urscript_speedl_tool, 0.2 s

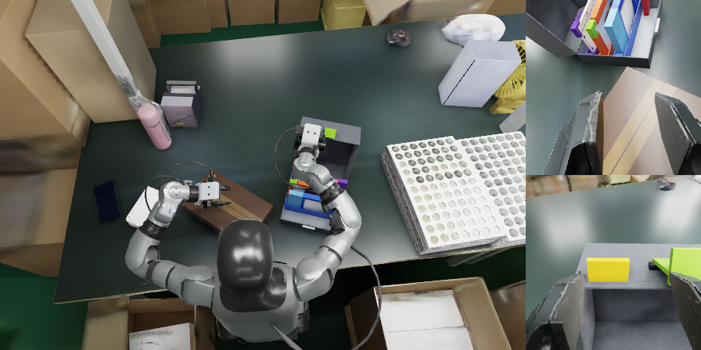R 141 842 602, 24 32 91, 97 -2 -25, 60. L -127 882 404, 82 55 19, 2 30 -95, 36. Camera 1120, -2 88 47, 100 2 0

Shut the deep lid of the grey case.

speedl(in_tool([-0.009, -0.008, 0.012, 0.00, 0.00, 0.00]), a=5) # right
rq_move(64) # right
speedl(in_tool([0.000, 0.000, 0.000, 0.00, 0.00, 0.00]), a=5) # left
rq_move(139) # left
